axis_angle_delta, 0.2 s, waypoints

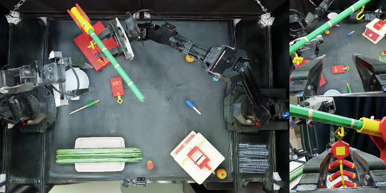R 205 154 270, -39 86 32, 91 42 -3, 38. L 94 155 342, 13 -86 -50, -99 -14 -1, 56. Camera -6 4 1005, 6 -2 -100, 0 -100 2

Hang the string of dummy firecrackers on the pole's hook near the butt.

right position: 0.6 -0.6 -0.6; rotation: -0.83 -0.56 0.01 7.9; gripper: 0.0
left position: 0.1 -0.1 -0.1; rotation: -0.53 -0.61 -0.59 0.2; gripper: 5.6
